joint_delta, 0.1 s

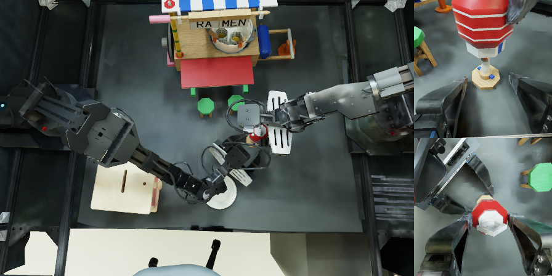R joints 10 -3 33 -6 41 14, -57 -105 108, 0 33 -94, 100 2 1, 47. L joints -27 50 -4 88 64 -134, -71 -96 12, 67 -66 -34, -70 -71 1, 59. Camera -239 26 818, 22 1 -97, 2 -100 -1

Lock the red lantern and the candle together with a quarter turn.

R500500500500500500490 L503502498497500506501
